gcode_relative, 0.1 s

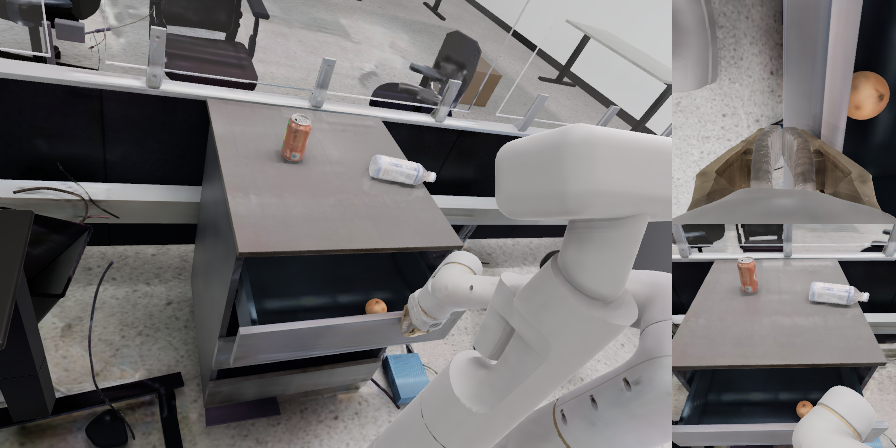R 279 -103 -144, 18 -5 -98, 98 1 18, 0. Camera -208 510 700, 65 -41 -64, -29 -91 29

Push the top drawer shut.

G91 G1 X6.1 Y-0.1 Z0.0 A0.1 B-1.1 C0.3 S0.0
